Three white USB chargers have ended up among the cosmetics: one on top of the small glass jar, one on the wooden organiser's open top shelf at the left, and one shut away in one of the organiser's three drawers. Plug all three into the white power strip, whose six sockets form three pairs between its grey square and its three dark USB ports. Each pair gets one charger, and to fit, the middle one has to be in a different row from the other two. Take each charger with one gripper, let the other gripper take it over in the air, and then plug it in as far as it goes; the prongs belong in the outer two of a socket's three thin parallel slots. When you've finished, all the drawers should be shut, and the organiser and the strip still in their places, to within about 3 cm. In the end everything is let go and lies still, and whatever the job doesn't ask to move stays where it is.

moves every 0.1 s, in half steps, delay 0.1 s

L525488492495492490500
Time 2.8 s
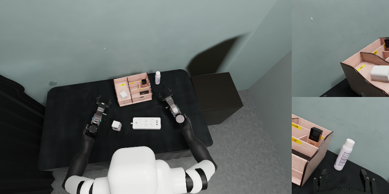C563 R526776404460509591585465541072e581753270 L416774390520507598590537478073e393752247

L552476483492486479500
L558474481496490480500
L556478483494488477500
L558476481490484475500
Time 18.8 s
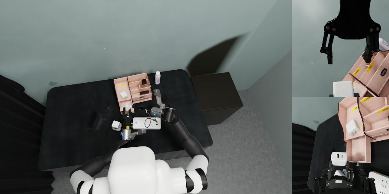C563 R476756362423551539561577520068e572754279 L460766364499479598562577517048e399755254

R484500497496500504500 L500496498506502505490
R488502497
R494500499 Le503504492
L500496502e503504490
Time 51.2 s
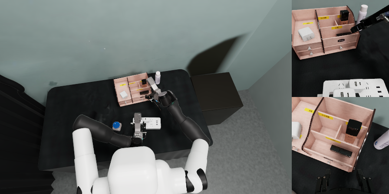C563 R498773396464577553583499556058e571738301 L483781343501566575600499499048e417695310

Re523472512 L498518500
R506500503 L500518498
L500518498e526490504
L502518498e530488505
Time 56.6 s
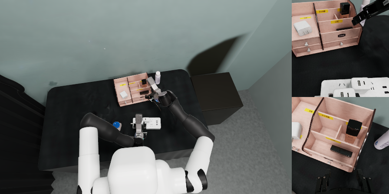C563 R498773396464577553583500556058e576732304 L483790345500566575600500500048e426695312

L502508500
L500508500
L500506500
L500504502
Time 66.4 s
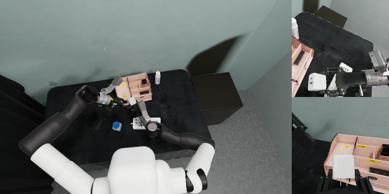C563 R469761372448524582585507552048e580740293 L467738359568573509544469415046e385669284

R516500481512502505490 L531514531494514497500
R518498482518502506490 L513510513
R522488478529504509490 L502506502
R518504482518504506490e506514474 L502504498
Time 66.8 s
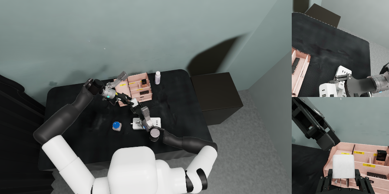C563 R473757368448508585586505552048e583742289 L472740365569572501536467413044e393671293

R515508485518504504490e498518476 L502502496
R519492490528506506490 L502502496
R515502491518506504490 L502502496
R509506491516504503490
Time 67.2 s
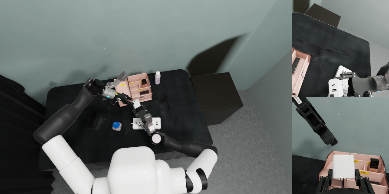C563 R477756366451492587587500549048e583745284 L472740365569572501536467413044e393671293

R511496491522504504490
R513504491520506502490
R511504491520506504490
R509502491520504504490
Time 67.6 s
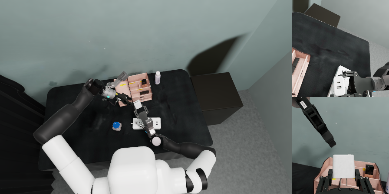C563 R479755364455477587589495545048e581747283 L472740364569572501536466413044e393671293

R511502491520504504490
R509502495514504501490
R502506498
hold
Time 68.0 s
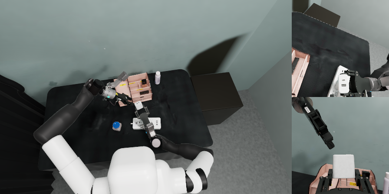C563 R481755363458467584591492542048e578749282 L472740364569572501536466413044e394671293

hold
hold
L518516500
L532528499
L536532497498502498500
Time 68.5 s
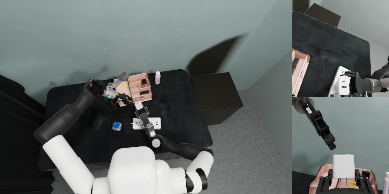C563 R481755363458467584591492542048e578749282 L474742364569572501536466413044e394672294

L530524499
L522520502
L518514504498500500500
L514512501
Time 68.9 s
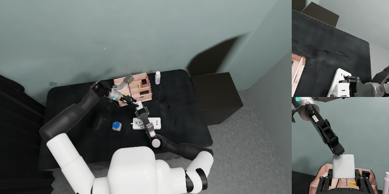C563 R481755363458467584591492542048e578750282 L480747364570571499535465413044e397674297

L510510503
L508510505
L510510505
L510510505
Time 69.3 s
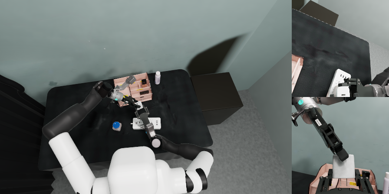C563 R481755363458467584591492542048e578750282 L482749363570571498535464414044e398675298

L508506505
L504502504502498500460
L500500504502498500460
L500498502502500500469
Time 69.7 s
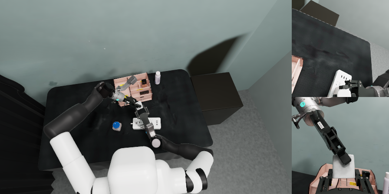C563 R481755363458467584591492542048e578750282 L484751364570572499536464414030e399676299

L500498502500500500473
L500498502500500500473
L500498500500500500473
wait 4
R500500500500500500516
R500500500500500500516
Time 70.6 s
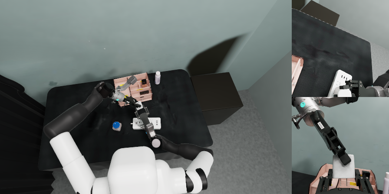C563 R481755363458466584591492542048e578750282 L484750364570572499536464414029e399676299

R500500500500500500514
hold
hold
hold
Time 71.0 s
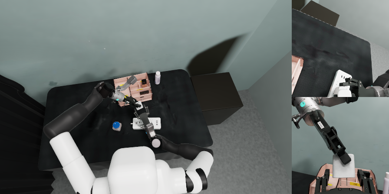C563 R481755363458466584591492542062e579750281 L484750364570572499536464414029e399676299

hold
R512510475
R525520450
R527528440
R535522443 L515520487508508503490
R545514444 L531538473514516505490
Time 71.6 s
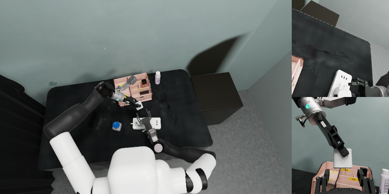C563 R485758354458466584591491541062e582749277 L484751364570572500535466413029e399676299

R545512450e537492451 L533542465511516507490
R550502458e541486449 L531542465511516507490
R561492465 L533544465513518507490
R561488469 L533544465511518507490
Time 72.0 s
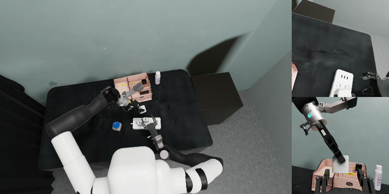C563 R495759345458466584590492542062e590746269 L490758358566575500527476407029e400677300

R559488469 L533542465513516507490
R561486467 L535544465515516507490
R559488469e542462460 L533542463511518507490
R559488469e538460457 L533544463511518507490e517520514
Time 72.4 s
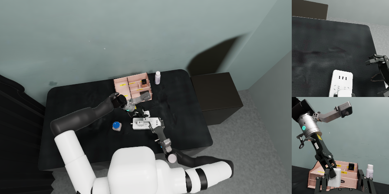C563 R507756339458466584590492542062e600738265 L497766352563578500517487402029e404678302

R563488466 L535546465513518507490e517522514
R559488469 L535542463511516507490
R532494483 L529540470510512505490
R511498493e506496478 L520540478508510505490
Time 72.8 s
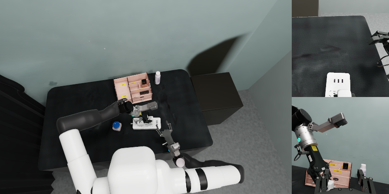C563 R518754333458466584591492542062e606730259 L504775346559581501506496400029e407681305

R500498498e500506476 L514540483506508505490
L511530487504506502490
L505526492
L500522498
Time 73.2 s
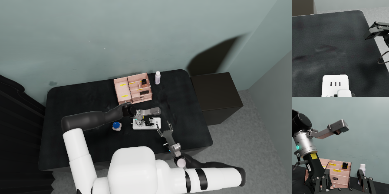C563 R519754333458467584591491542062e607730256 L507781343557582501502500400029e410684307

L498520502
Re498506482 L498518502
Re498506478 L498518502
L498518502
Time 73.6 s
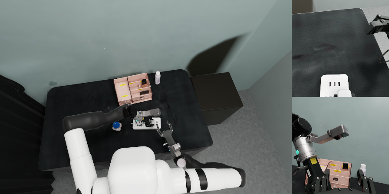C563 R519753333458466584590491542062e607730255 L507784342557582501501500400029e411686307

L500516502
L500510502
L498504502
hold
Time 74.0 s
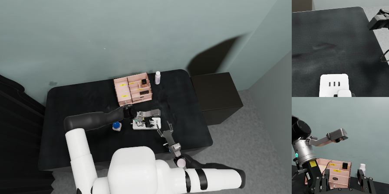C563 R519753333458466584591492542062e606731254 L507786342557582501502500400029e411687308

hold
hold
hold
hold
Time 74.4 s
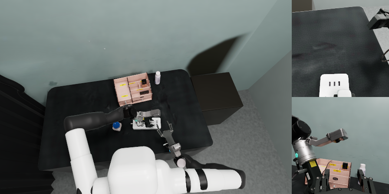C563 R519753333458466584591492542062e606731254 L507787342557582501501500400028e411687308

hold
L499504506
L499508512
L501506506
L502506504
L501508506
